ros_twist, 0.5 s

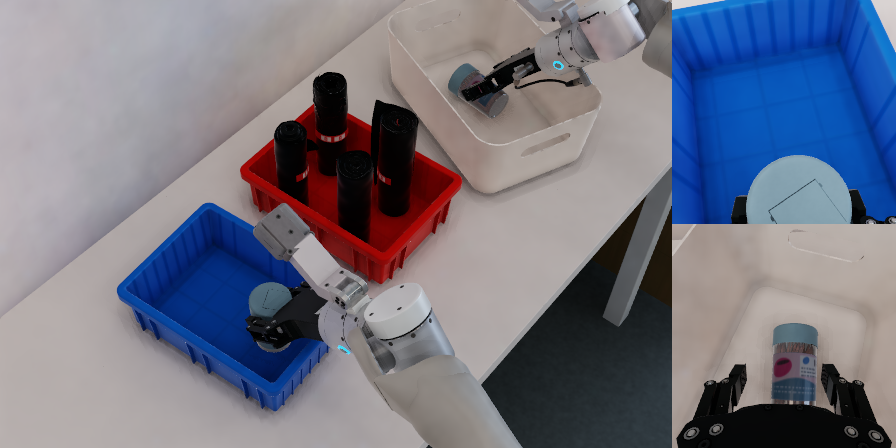R 712 -245 66, 65 -2 -76, -5 -100 -1, 65. L 652 249 90, 77 -3 -64, -4 -100 0, 48. Camera 161 683 1048, 42 -47 -78, -74 -67 0

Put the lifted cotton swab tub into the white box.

right_twist: {linear: {x: -0.081, y: 0.058, z: 0.153}, angular: {x: 0.08, y: -0.42, z: 0.25}}
right_gripper: {position: 0.072}
left_twist: {linear: {x: -0.054, y: -0.068, z: 0.113}, angular: {x: -0.08, y: 0.11, z: -0.15}}
left_gripper: {position: 0.003}
